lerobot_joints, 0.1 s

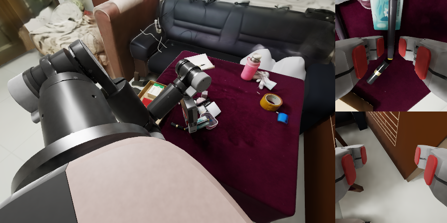R joints -108 91 -112 111 -28 -49 -154, 538 -418 41, 75 -1 -66, -1 -100 1, 106. L joints -106 -107 94 -105 14 112 18, 403 402 23, 17 -6 -98, -35 -94 0, 37. Torso joints 118. Base. Head 58 52. Camera 42 66 776, 33 52 -79, 85 -53 0
{"right_j1.pos": -108.4, "right_j2.pos": 91.0, "right_j3.pos": -111.6, "right_j4.pos": 110.8, "right_j5.pos": -28.1, "right_j6.pos": -49.1, "right_j7.pos": -154.3, "right_grip.pos": 100, "left_j1.pos": -105.6, "left_j2.pos": -107.1, "left_j3.pos": 93.7, "left_j4.pos": -105.1, "left_j5.pos": 14.0, "left_j6.pos": 111.5, "left_j7.pos": 17.6, "left_grip.pos": 35, "t1.pos": 118.1, "forward.pos": 0.0, "left.pos": 0.0, "turn_left.pos": 0.0, "pan.pos": 58.0, "tilt.pos": 51.9}

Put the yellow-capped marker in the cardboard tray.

{"right_j1.pos": -108.4, "right_j2.pos": 91.0, "right_j3.pos": -111.6, "right_j4.pos": 110.8, "right_j5.pos": -28.1, "right_j6.pos": -49.1, "right_j7.pos": -154.3, "right_grip.pos": 100, "left_j1.pos": -105.1, "left_j2.pos": -106.1, "left_j3.pos": 94.6, "left_j4.pos": -105.1, "left_j5.pos": 13.0, "left_j6.pos": 111.1, "left_j7.pos": 16.7, "left_grip.pos": 36, "t1.pos": 118.1, "forward.pos": 0.0, "left.pos": 0.0, "turn_left.pos": 0.0, "pan.pos": 57.9, "tilt.pos": 51.9}
